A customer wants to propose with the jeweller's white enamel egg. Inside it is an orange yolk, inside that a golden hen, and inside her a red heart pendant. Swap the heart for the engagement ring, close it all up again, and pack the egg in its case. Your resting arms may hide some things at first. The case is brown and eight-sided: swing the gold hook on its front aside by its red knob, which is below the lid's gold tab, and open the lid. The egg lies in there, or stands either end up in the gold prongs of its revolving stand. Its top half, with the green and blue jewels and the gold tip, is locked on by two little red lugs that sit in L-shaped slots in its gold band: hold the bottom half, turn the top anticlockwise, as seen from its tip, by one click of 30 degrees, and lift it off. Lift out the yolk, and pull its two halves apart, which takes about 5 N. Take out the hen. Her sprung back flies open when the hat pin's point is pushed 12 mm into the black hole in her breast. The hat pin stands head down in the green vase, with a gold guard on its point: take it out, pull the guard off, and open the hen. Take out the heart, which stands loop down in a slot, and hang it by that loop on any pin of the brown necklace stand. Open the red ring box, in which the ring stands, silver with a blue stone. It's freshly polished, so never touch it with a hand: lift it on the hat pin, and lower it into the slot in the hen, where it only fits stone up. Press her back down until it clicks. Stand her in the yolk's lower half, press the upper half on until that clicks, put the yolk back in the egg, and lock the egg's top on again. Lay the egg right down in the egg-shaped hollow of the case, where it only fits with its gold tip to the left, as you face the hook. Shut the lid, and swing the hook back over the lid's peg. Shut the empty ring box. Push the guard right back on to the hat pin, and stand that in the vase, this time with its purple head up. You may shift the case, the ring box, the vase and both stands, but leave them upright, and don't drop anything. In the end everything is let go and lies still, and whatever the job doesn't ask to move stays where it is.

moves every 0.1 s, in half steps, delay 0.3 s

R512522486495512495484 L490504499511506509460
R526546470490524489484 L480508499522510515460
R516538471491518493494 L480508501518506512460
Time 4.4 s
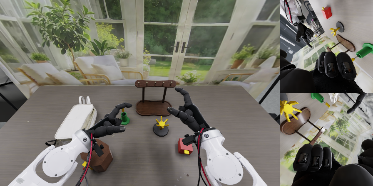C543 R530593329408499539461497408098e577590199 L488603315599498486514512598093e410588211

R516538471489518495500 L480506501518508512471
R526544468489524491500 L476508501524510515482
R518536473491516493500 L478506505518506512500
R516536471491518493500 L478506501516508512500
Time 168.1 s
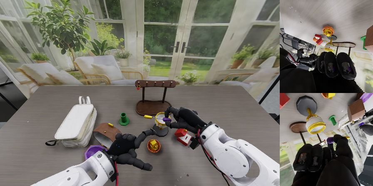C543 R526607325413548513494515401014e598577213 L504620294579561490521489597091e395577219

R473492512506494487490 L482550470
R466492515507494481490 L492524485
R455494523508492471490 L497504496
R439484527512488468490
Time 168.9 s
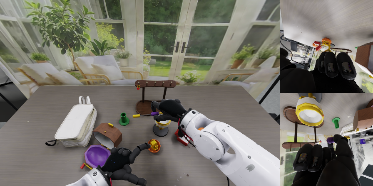C543 R512606332435575512511525404014e593578227 L499630288578562491520488597091e394577215

R443490526511488466490
R443488526512488468490
R445490526511488466490
R447492526511488466490
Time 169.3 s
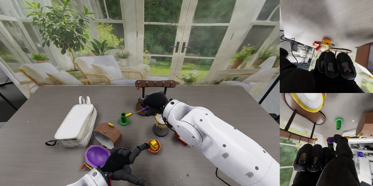C543 R501605338455588513526527407014e587577239 L499630288578562491520489597091e394577214

R447492524511488466490
R450494521511488466490
R452494521511488466490
R456496520511488464490
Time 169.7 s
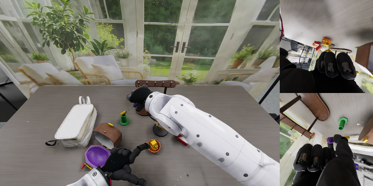C543 R492604343476596518539526412014e578574250 L499630288578562491520489597091e394578214

R456498518511488464490
R460500518511490466490
R464502515509490464490
R467504513509488464490
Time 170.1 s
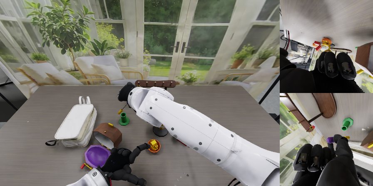C543 R484604347499597525552521417014e569569259 L499630288578562491520489597091e394578214

R469502512511488464490
R477506511511488464490
R479508509511488464490
R487510506511490464490
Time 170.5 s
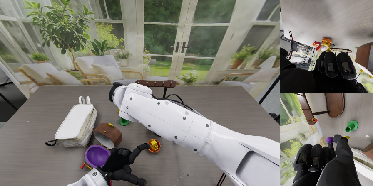C543 R478605350521592532562513423014e559564265 L499630288578562491520489597091e394578214

R488512502511490464490
R492514501507492477490
R496516499503496492490
R500516500501498496490
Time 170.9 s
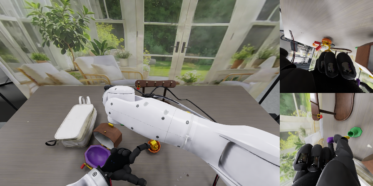C543 R475606352541581541570502428014e552561268 L499630288578562491520489597091e394578214

R500518498
R498520498499498496490
R500516498
R500510498
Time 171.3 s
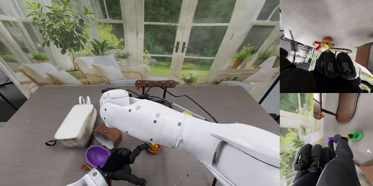C543 R475609352544579544571499430014e550560268 L499630288578562491520489597091e394578214

R499506496
R500504498
R498504498
R498504498
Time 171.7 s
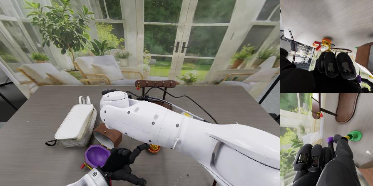C543 R475611352544578544571499430014e549560268 L499630288578562491520489597091e394578214

R498502498
R500502498
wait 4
R502510500502500500490
R506520501
R506524501
R506522503
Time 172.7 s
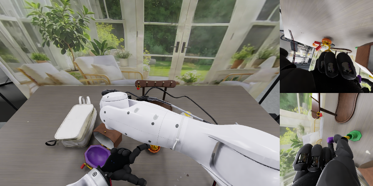C543 R474611352544578544572499430014e549561268 L499630288578562491520489597091e394578214

R502532502
R500540500
R502538498
R502530500
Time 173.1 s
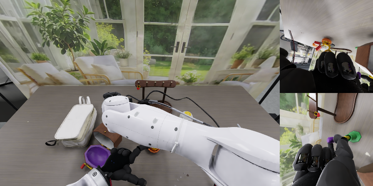C543 R475616352544578545572499430014e549562267 L499630288578562491520489597091e394578214

R500524500
R500522500
R500518500
R500514500
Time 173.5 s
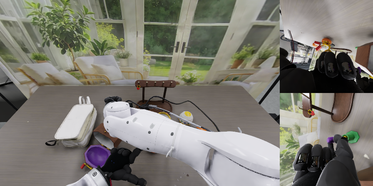C543 R475623352544578544572499430014e547564266 L499630288578562491520489597091e394578214

R500514500
R500514500
R500516500
R500510500
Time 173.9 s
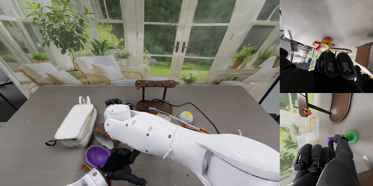C543 R475626352544578544572499430014e546565265 L499630288578562491520489597091e394578214

R500504500
hold
hold
hold
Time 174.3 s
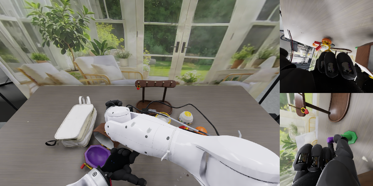C543 R475628352544578544572499430014e545565265 L499630288578562491520489597091e394578214

R500500500500502500530
R500500500500500498530
R500500500500500498521
hold
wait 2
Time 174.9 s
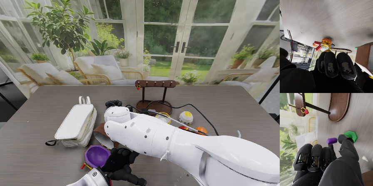C543 R475628352545578544572498430037e545565265 L499630288578562491520489597091e394578214

hold
R495474497
R491448491
R486434488501502506500
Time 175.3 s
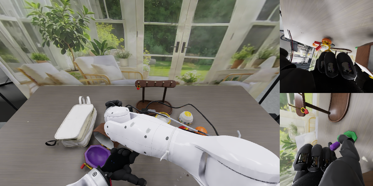C543 R475628352545578544571498430037e545565265 L499630288578562491520489597091e394578214

R490438487499506508500
R515460476494514515500
R536476467491522523500
R557492464489524526500
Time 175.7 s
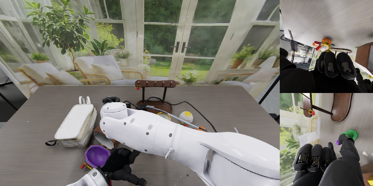C543 R474618349545579542570499428038e549564266 L499630288578562491520489597091e394578214

R563498463491522525500
R553498474495516519500
R555500478492514517539
R564498479493516519539
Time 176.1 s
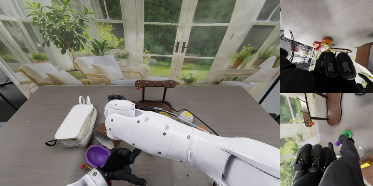C543 R483614343537587531557505418038e558567263 L499630288578562491520489597091e394578214

R568500480495516519520
R568502482495514519500 L502490514497492496500
R572500484495516521500 L502478528497486492500
R577500487495516519500 L503470534499484492500
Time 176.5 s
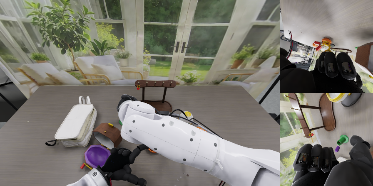C543 R494613339528593524548508413076e570570257 L499630288578562491520489597091e395578214

R577502487495516519500 L502472532499484492500
R577502489495516519500 L504472530497486490500
R579502489495516519500 L502472532497486490500
R552500495498510512500 L501482522499490494500
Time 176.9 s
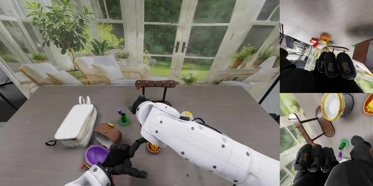C543 R508613336517597518537510408076e581572250 L500626294582558498509490599091e396579214

R552504495498510512500 L501482522499490494500
R562506493496512517500 L502478526499486492500
R584508494497516519500 L502470532499484492500
R556504496498512512500 L503480520499490494500
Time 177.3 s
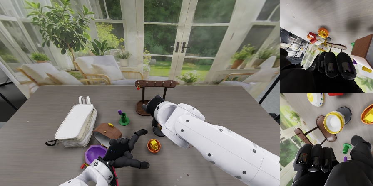C543 R519613334507599514529511405076e591571243 L500622298584553504501491600091e399581214

R554508494497512510500 L501490508
R560510494498512516500
R580516495499516518500
R556512494497512510500
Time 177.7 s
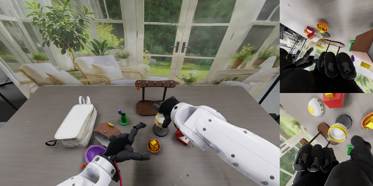C543 R531614333498599512519512403076e598569236 L501619302586550510494492599091e401583214

R556516494497512510500
R562518495498514516500
R582526495496516517500
R556518496497510510500
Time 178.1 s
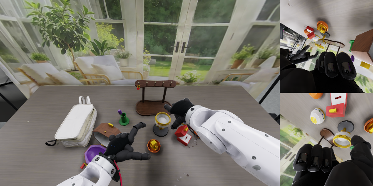C543 R541616333488599511510512401076e603567229 L500618302586550510493492599091e401583214

R554522496497512510500
R558528494498514516500
R578538493496516517500
R551526493497510508500
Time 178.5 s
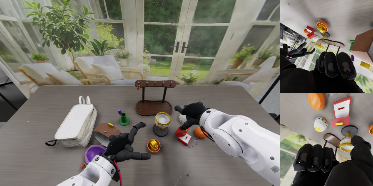C543 R553620332478597511500511401076e607565223 L500618302586550510493492599091e401583214

R550526495497512510500
R554532494498514516500
R574544492496518517500
R546530494497512510500
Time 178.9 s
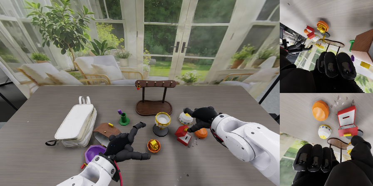C543 R563625331469594512491510401076e609565219 L500618303586550510493492599091e401583214

R544530494497512510500
R546534496498514516500
R555542492498516514500
R540530494499510510500
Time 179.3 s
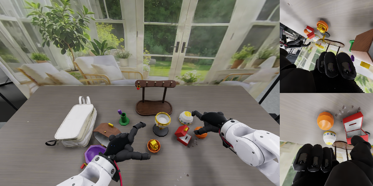C543 R573631331460591514481507402076e609565216 L500618303586550510493492599091e401583214

R531524494499508508500
R528520496499510510500
R525518494497510508500
R520514495499506506500
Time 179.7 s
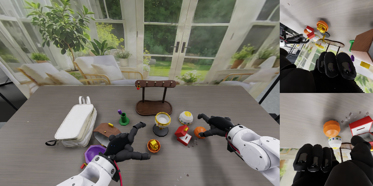C543 R581637330454587517472504404076e608567215 L500618303586550510493492599091e401583214

R516510498499504506500
R516512498499506506500
R516510498501506504500
R514510498501504504500
